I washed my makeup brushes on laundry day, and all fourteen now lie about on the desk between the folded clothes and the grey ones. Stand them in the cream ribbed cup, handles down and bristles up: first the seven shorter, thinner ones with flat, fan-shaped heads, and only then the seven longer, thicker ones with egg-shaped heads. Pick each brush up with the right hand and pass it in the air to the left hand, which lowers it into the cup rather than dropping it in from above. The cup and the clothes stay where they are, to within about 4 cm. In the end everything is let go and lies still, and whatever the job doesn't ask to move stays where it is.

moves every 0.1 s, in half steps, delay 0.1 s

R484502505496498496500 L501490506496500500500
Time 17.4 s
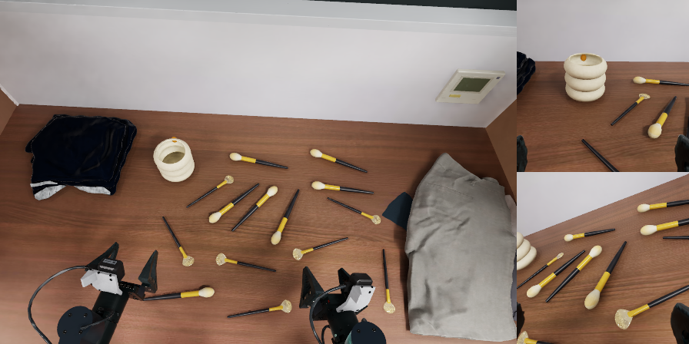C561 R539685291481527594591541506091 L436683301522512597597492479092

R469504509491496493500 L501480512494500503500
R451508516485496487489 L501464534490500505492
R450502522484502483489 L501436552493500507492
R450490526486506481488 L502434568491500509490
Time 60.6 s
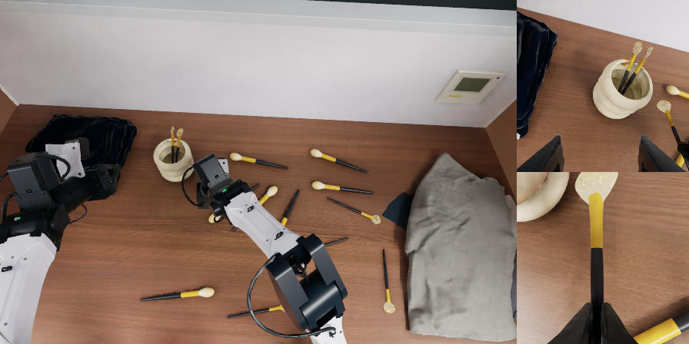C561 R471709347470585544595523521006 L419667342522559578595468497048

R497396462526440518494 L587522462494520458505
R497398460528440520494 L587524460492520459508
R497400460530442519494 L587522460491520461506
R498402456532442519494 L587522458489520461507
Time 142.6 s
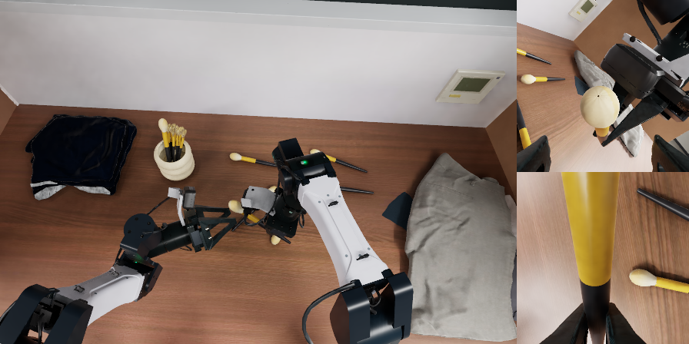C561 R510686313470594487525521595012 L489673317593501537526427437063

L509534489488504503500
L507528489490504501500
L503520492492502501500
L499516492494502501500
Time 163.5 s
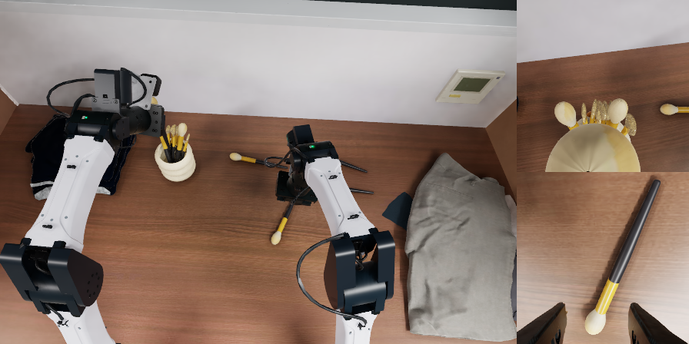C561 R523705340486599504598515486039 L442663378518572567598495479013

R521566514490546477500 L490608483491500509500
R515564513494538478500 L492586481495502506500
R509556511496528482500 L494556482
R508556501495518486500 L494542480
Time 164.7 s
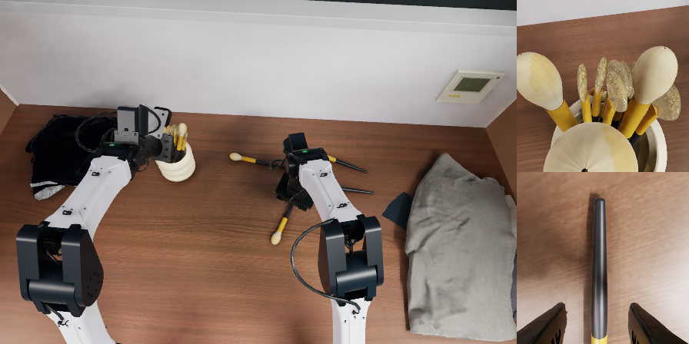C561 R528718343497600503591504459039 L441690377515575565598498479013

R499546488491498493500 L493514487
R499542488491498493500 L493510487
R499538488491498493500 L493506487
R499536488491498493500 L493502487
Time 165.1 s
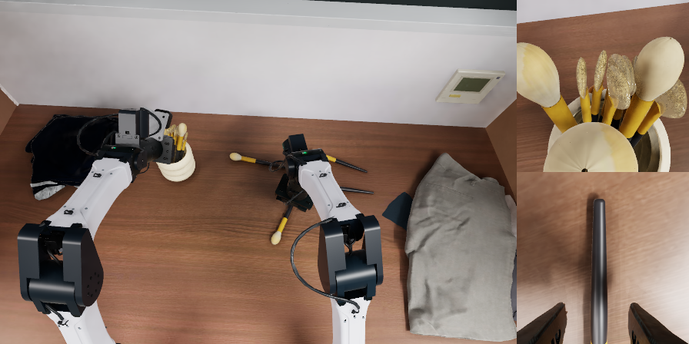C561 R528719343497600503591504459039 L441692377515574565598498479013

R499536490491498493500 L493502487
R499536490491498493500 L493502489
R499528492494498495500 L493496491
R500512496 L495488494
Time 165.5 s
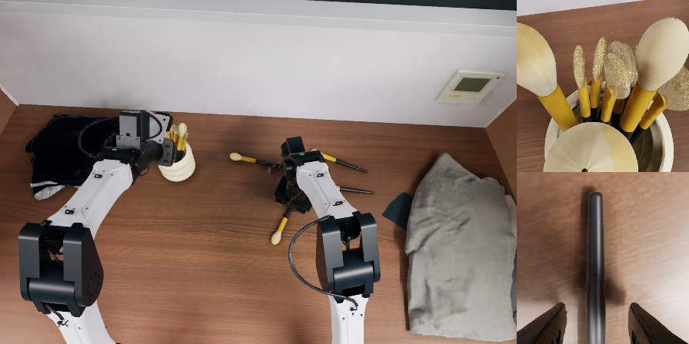C561 R527723342499600500591501459039 L441694375515576564598498479013

L498486498
L498486500
L498490500
hold
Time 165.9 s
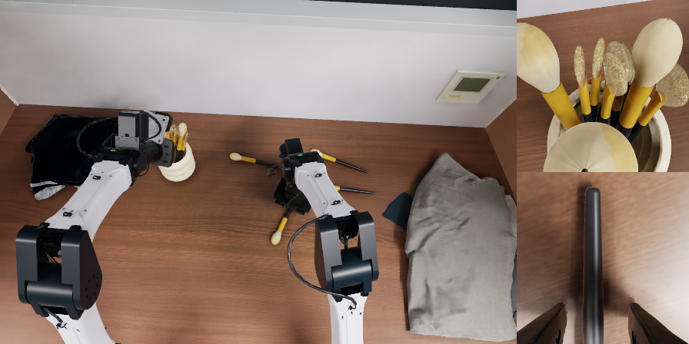C561 R528724342500600500591500459039 L441692375515575564598499478013

hold
hold
hold
R500502500500500500461 L500500500500500498514
R500502500500500500461 L500500500500500498514
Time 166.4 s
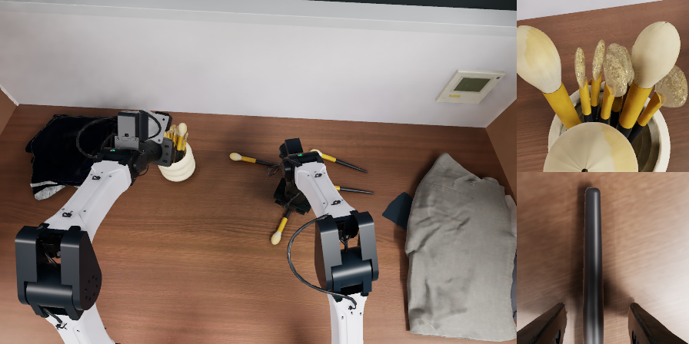C561 R528724342500600500591500459027 L441692375515575565598499478015

R500502500500500500485 L500492496498500498509
R500500500500500500489 L499486492
R500502498500500500489 L497470484
R500502500500500500489 L494454480
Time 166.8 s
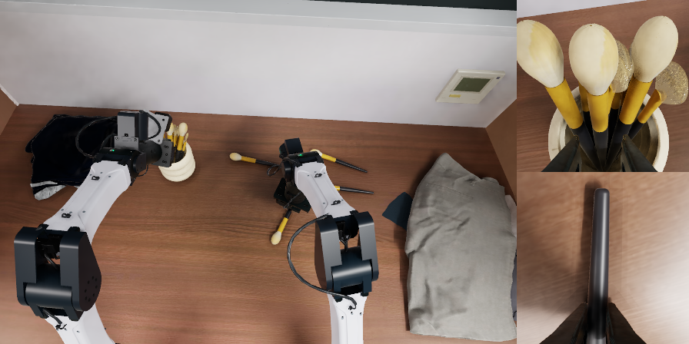C561 R528724342500600500591500459012 L441691374515575564598499478026

R498484500 L492442477505496494500
R498466502 L492438477511492485500
R491440511501512508490 L493446468510490477500
R483416530506522518490 L497456464508488471500
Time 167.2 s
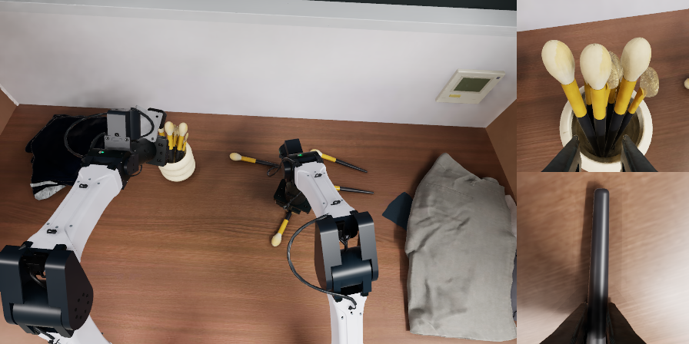C561 R528723340501600497591498459012 L440681370516572568598498479026

R470406547508534527490 L506468457505488467509
R462410549505540534490 L514476453505488465509
R452424548499544538490 L521486446505490463512
R448438547495546541490 L527494443503490464508
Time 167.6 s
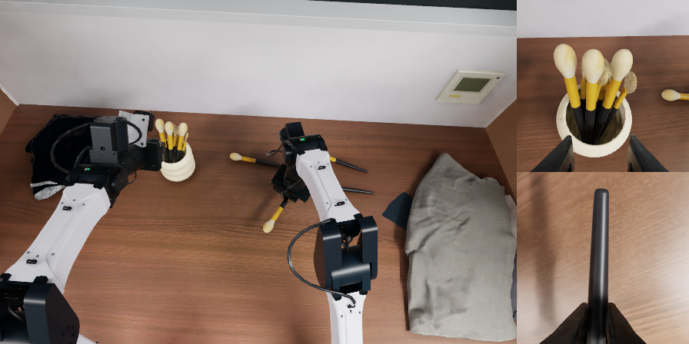C561 R523710345491600499585506447012 L441673363521564574598487484036

R439446541494546541490 L535506443503492462511
R433446538494546541490 L537512445501492462508
R426446531494546541490 L545520442499494462511
R422448525494546543490 L549522444499496462508
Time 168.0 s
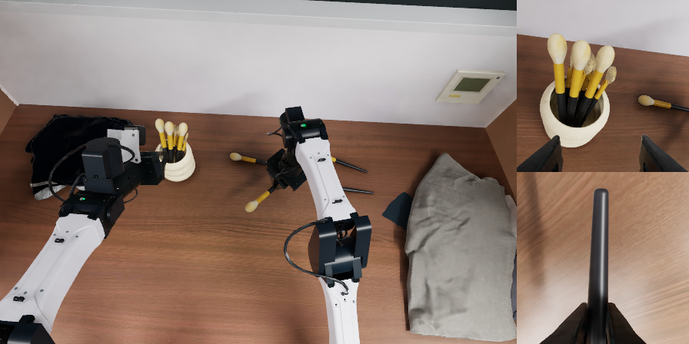C561 R516704350477597498571516432012 L442671355525555580596474488048

R417450511488546543490 L547522444499496462511
R410450502484544542490 L545522444499496462507
R405448496480540542490 L545522444499496462505
R407448490478538542490 L545522444497496462500
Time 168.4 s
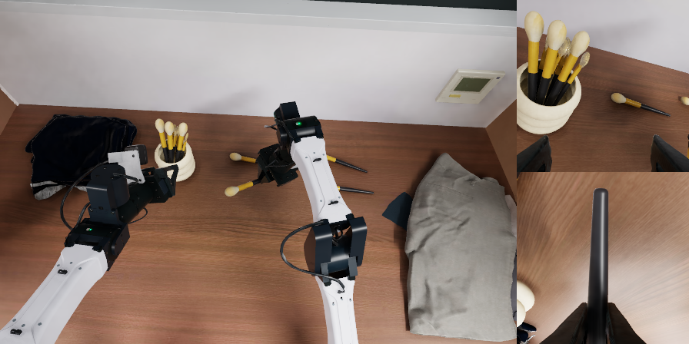C561 R504699352459591500548521415012 L449671345532544584590458488062

R408450484473538540490 L543524444497496462500
R413452473469538541490 L539526444495496464500
R416446461471534537490 L542530450495496464500
R418430455475530534490 L545530458495496464500
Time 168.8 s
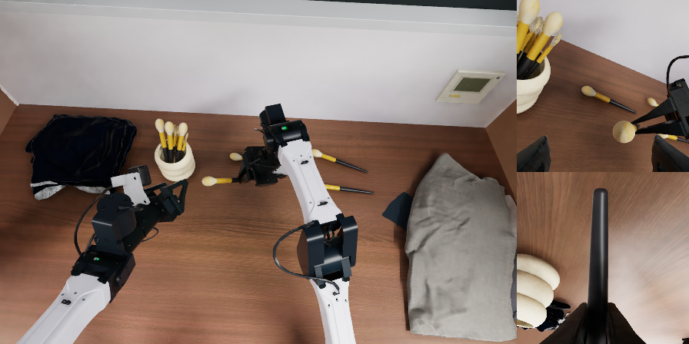C561 R490699351446584498528515405012 L456672335539533586581443485063

R426412456486520527490 L539534487493496468500
R436406457496514520490 L533538511491496471500
R459420471499508516490 L529542532488496481500
R481436484501506512490 L527556534483498489500
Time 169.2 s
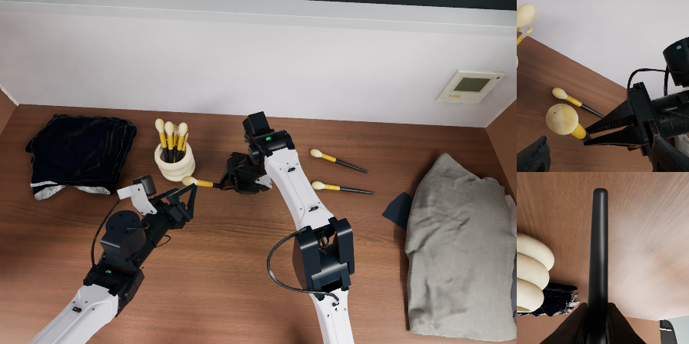C561 R479696345438579496517509402012 L462671334543522587571432482063

R495446494503504510490 L525544534486498495500
R500450496505502510490 L519522528492498497500
R500448498507500509490 L519506530
R500446498507500509490 L519502530
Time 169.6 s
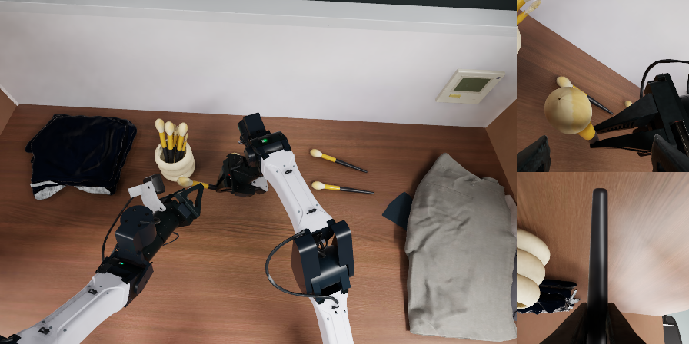C561 R477695343438578496515507401012 L465678337543527586570429487063

R498450500507500509490 L521506530
R498464500506500505490 L521508528
R498482500 L521506528
L521506528
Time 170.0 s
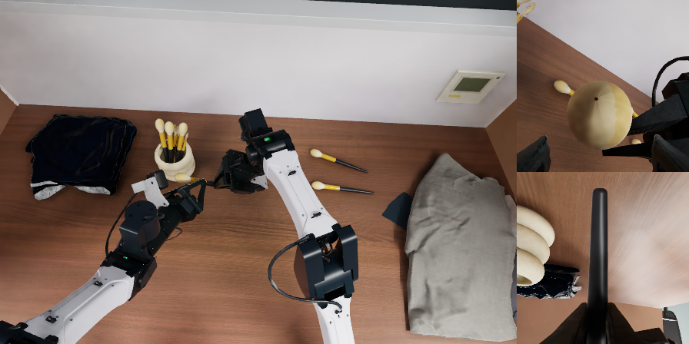C561 R477688343435576498515511402012 L466678339543526587570429487063

L521508528
L516508523
L514508517
L511506515
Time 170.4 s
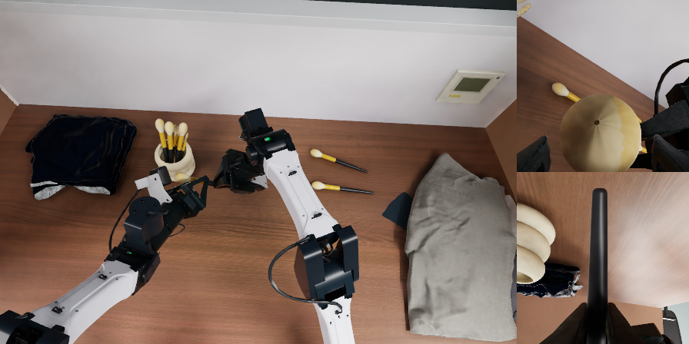C561 R477688343435576498515511402012 L467678341543526587570429487063

L513506513
L513506513
L513506513
L509504511
L505502508
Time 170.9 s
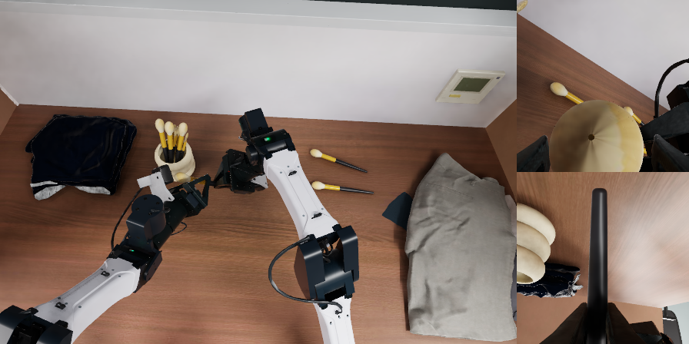C561 R477688343435576498515511402012 L468679343543527586569429488063

L502500504
hold
hold
hold
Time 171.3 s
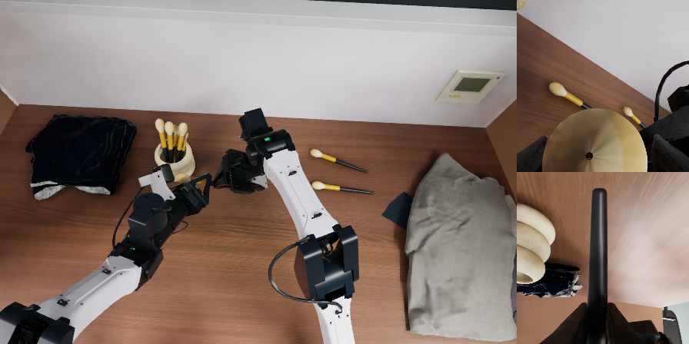C561 R477688343435576498515511402012 L469679343543527586569428488063

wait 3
R502504500 L500500500500500500460
R502504500 L500502502500500500460
R502504500 L500500502500500500477
R500504500
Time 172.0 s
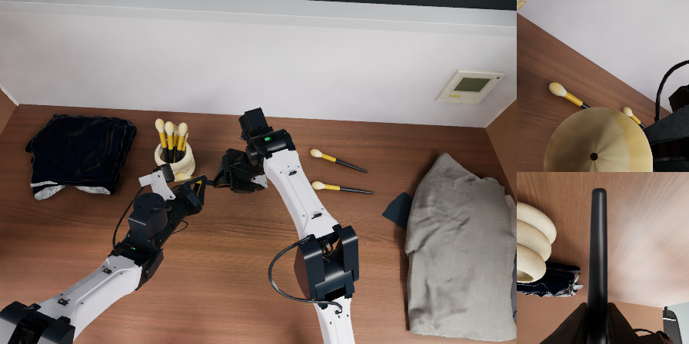C561 R477688343435576498515511402012 L469679343543527586569428488023

hold
hold
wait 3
R500502500498500500507 L500500500500500500495
L500500500500500500495
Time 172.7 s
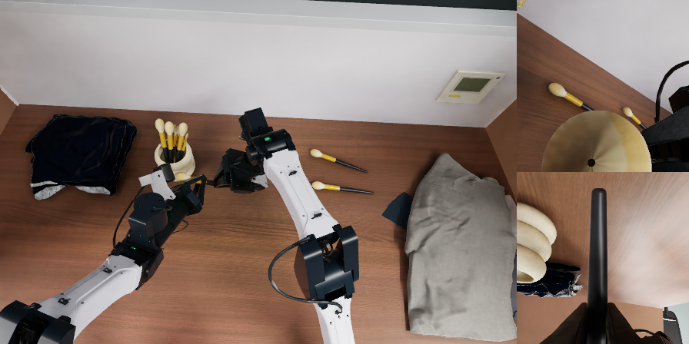C561 R477688343435576499515511402012 L469679344543527586569428488020

L500500500500500500494
L500502498500500500494
L500502500500500500494
L498504500500500500495
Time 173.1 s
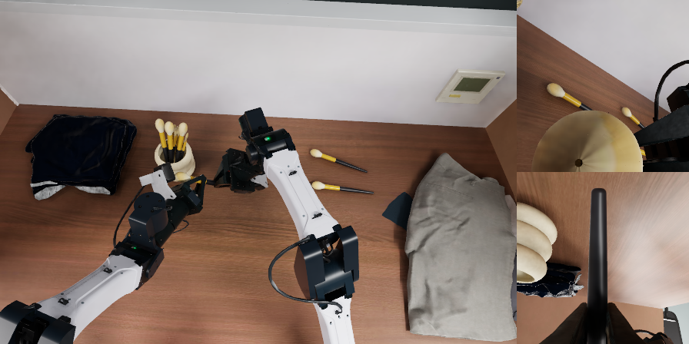C561 R477687343435576499515511402012 L469678344543526586569428488013

L498504498500500500495
R500504498 L498504498500500500495
R506500499498498502528 L490502503498500500507
R514494501498498502528 L480498506
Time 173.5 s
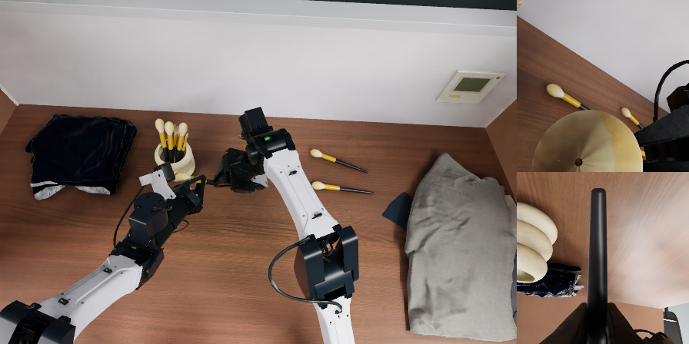C561 R477687343435576499515511402018 L469678344543526586568428487012

R531488511502502498515 L473484516497502510500
R546484520504506496500 L466466527496502518500
R555494531505510492500 L463436537500504528500
R560508539507512487500 L462414543507508534500
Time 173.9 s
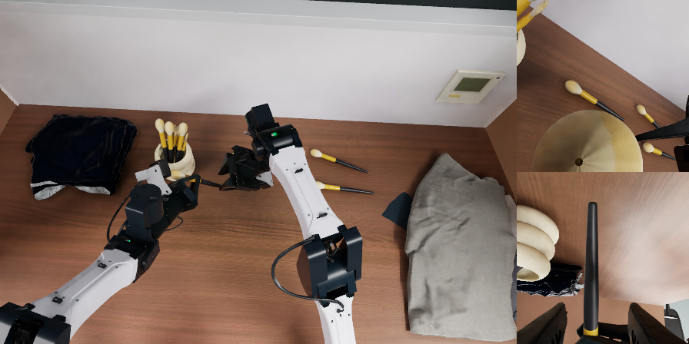C561 R481684344435576499513510401039 L465680346540537584573432495013

R558526543509512483500 L460406546509510537500
R558540545506514481500 L460406548507512538500
R558546547506514479500 L458418552505514540500
R557544551508516481500 L457434556502514542500
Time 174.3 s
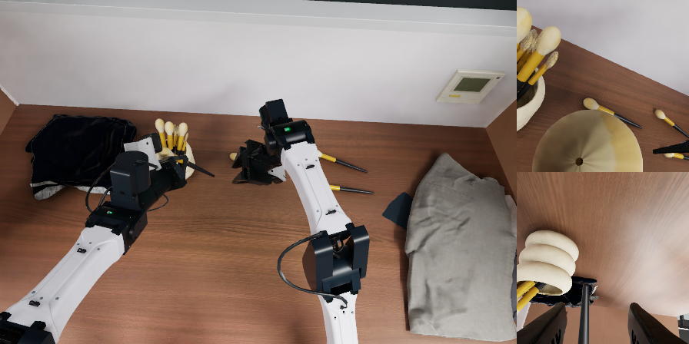C561 R489687350440580505507511401039 L458668354534546582584446495013

R557542551508516481500 L455456558496516545500
R558540549508518481500 L455462560496516547500
R560542549506518479500 L451466564496518547500
R560544549506520479500 L450470567494520547500
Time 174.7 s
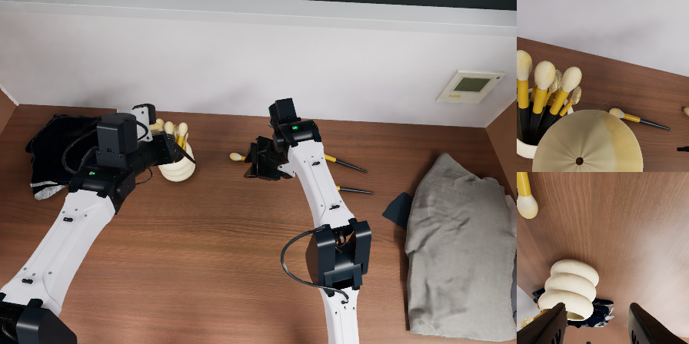C561 R496692357446583512501515401039 L451662363528558576593465493013

R560546549506520481500 L474480550494518545500
R560544549506520481500 L503486534495518541500
R562546547504522482500 L499506532494518541500
R560548549504522482500 L486522543492520541500
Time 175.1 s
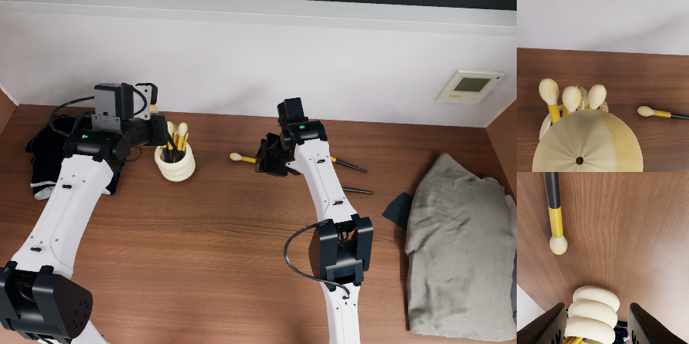C561 R504697364453586519493518402039 L447660371521569570598483488013

R554550547506522481500 L481552538493516535500
R546552548508520481500 L482574526494512527500
R536560541506522481500 L487580507495508516500
R527572536504522482500 L489592493495506510500
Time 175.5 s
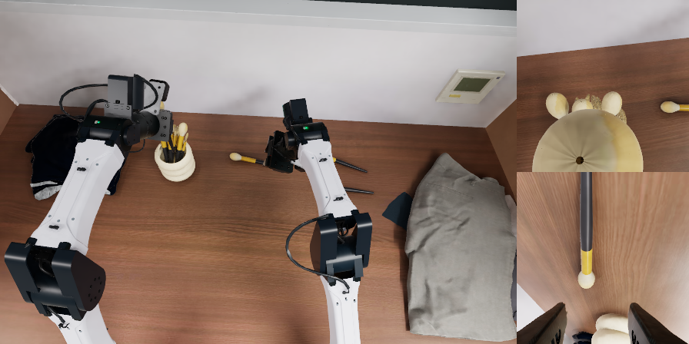C561 R510703372461588528486524404039 L446666377515573567598497480013

R516582525498520482500 L495602484493504507500
R509586511495516484500 L494586482492502505500
R506578505493512487500 L494556482
R500562502495508490500 L495542486
